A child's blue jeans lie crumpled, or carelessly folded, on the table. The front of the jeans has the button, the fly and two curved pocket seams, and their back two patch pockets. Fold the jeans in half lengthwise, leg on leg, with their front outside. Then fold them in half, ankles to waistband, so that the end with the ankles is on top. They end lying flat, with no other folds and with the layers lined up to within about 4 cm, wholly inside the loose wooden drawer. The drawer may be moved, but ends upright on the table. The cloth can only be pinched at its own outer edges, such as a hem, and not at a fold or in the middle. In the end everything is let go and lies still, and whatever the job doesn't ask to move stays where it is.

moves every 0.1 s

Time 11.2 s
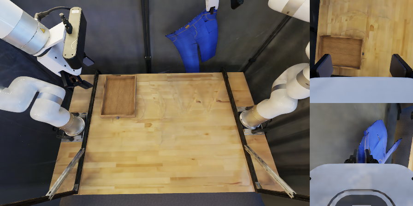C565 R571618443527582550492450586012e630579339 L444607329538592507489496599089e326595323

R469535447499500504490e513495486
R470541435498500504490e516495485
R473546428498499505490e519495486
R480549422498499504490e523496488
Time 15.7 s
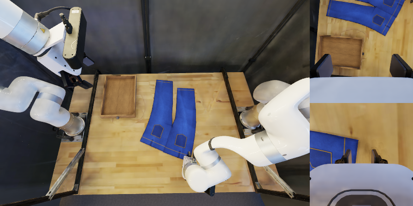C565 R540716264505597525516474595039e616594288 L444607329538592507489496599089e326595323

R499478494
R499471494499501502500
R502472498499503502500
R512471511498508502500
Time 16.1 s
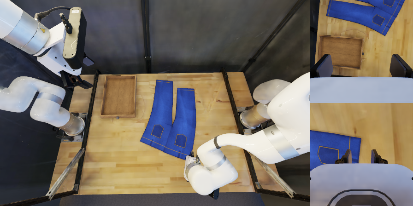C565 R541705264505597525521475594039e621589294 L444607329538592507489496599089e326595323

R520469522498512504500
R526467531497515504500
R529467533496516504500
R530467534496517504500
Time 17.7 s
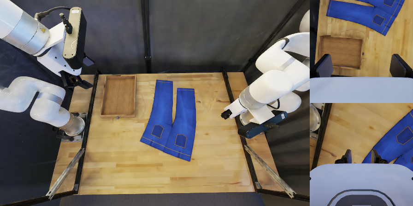C565 R583658312502600508590495544039e671592366 L444607329538592507489496599089e326595323

hold
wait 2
R499502500e499499500
R494506501498501499500e496498500
R489511502496502498500e491497501
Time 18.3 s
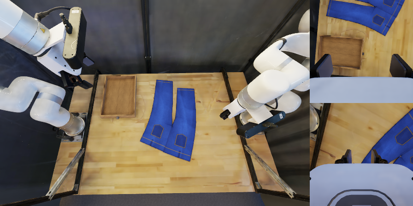C565 R581660312502600506590496544039e669592366 L444607329538592507489496599089e326595323

R485518505496503497500e487496501
R481524507495504497500e484495500
R479530510494505496500e481494500
R479536515494506495500e479494499
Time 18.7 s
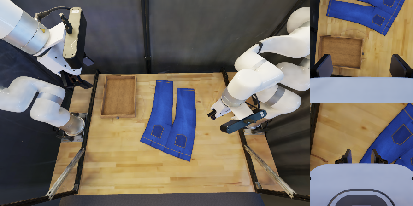C565 R573668314505600499591496540039e664590366 L444607329538592507489496599089e326595323

R479541520494508495500e478494498
R481544526495510496500e478494498
R484547532496511496500e478495497
R487548537497511497500e478495495
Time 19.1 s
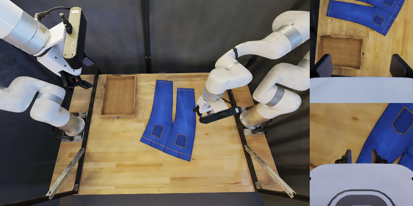C565 R564685324507599490595496530039e655587365 L444607329538592507489496599089e326595323

R491548542499511498500e479495494
R495546547501512498500e480495493
R500543551502512499500e482495492
R503537554503511500500e486496492
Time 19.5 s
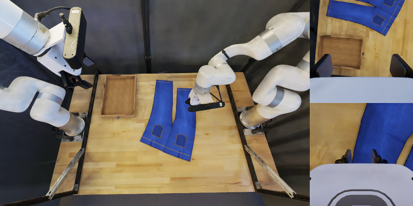C565 R560705344505599489599496513039e646585362 L444607329538592507489496599089e326595323

R507531554504511500500e487496492
R509525553505510501500e490496492
R511520550506509501500e492496492
R512515543505508501500e494497493
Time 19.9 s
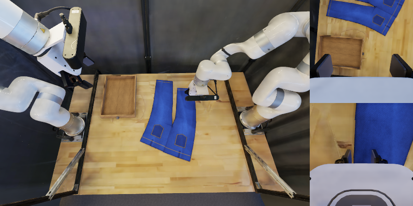C565 R562714365501600496600499500039e642584359 L444607329538592507489496599089e326595323

R511510536504506501500e495497494
R509506527503504501500e497498495
R505503516502503500500e498499497
R503502506e499500499
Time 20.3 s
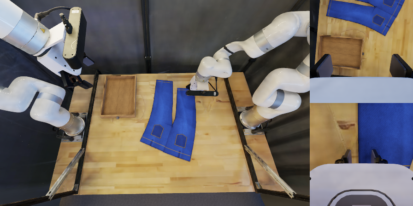C565 R565716374500600499600500495039e641583357 L444607329538592507489496599089e326595323

hold
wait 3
L502500500e501499500
L506499499499499500500e505495500
L513498498498497501500e511490500
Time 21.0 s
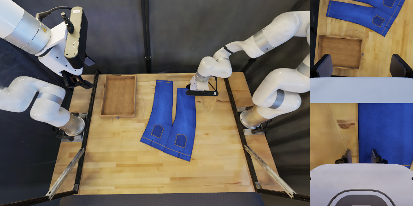C565 R565716374500600500600500495039e641583357 L446606329538592507488497599089e328593323

L520497497497495501500e518485499
L527497495497494502500e524481499
L532498494497493503500e530479499
L539500492496493503500e536477498
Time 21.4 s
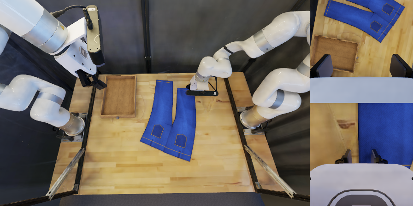C565 R565716374500600500600500495039e641583357 L458605327535594506478502597089e338586322

L545503491495492503500e541477497
L551507491495490503500e548478497
L556512490495489503500e553480496
L559517488495488504500e558484495
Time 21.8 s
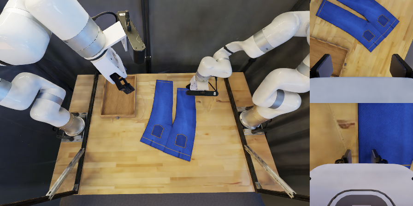C565 R565716374500600500600500495039e641583357 L476607323532595503464509593089e355578321

L562523487495487505500e563488494
L565530486495487504500e566493492
L566538486495487504500e568499491
L564545484496486505500e569506491
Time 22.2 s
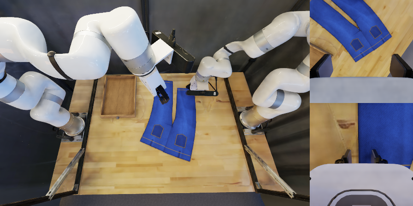C565 R565716374500600500600500495039e641583357 L506620317526597502443514581089e384576317

L563552482496486506500e570513491
L560559480496487505500e568519490
L557565483497486505500e565526488
L552570485497486505500e562531489
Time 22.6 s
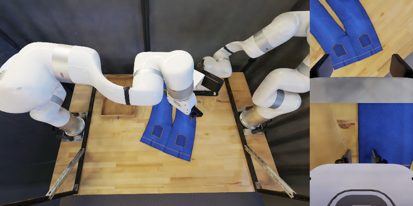C565 R565716374500600500600500495039e641583357 L531644308519598500425514565089e411584313

L547573484497487505500e557536489
L539576483498487505500e551540489
L533578484499488504500e545542490
L527577485498489504500e540543491
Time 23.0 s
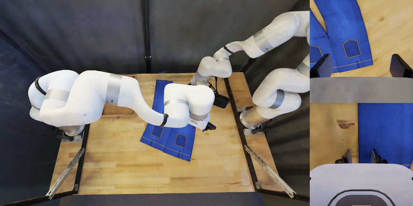C565 R565716374500600500600500495039e641583357 L546670303515599500414513550089e430597309

L520574486498489505500e535544491
L516570488499490504500e529543492
L512564489499492503500e523540494
L506557490499493503500e518536495
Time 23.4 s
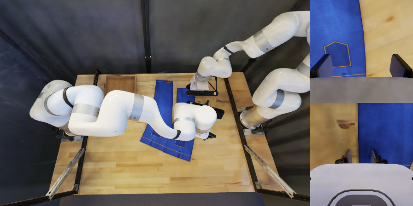C565 R565716374500600500600500495039e641583357 L553698297510600499407509536089e442615306

L504549492500493503500e514531495
L502539493500495502500e510526496
L501528495500497501500e506518498
L500516498e504511499
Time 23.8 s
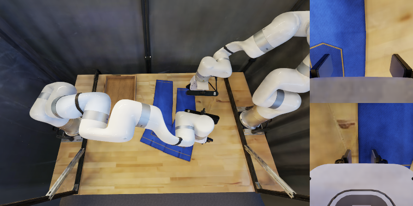C565 R565716374500600500600500495039e641583357 L554716294507600500404507528089e446625305

L500506499e502505500
L501500500
hold
hold
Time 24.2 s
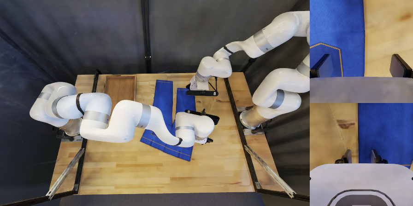C565 R565716374500600500600500495039e641583357 L554716294507600499404507528089e446626305

hold
hold
R500501500 L499502500500500500460
R500502500 L499503500500500500460
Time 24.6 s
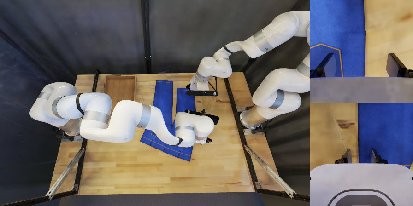C565 R565717374500600500600500495039e641583358 L554717294507600500404507528070e446626305

R500503500 L500503500500500501460
R500503500 L501502499500500500480
R500503500 L501503500500500500492
R500503500 L499503500
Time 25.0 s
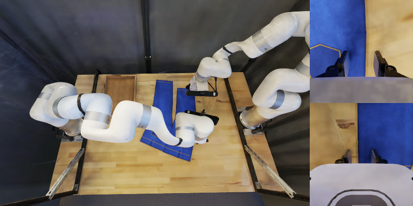C565 R565718374500600500600500495039e640583358 L554717294506600500404506528041e447627305

R500503500 L500503500
R500504500 L500503500
R500503500
R501502499 L500502500
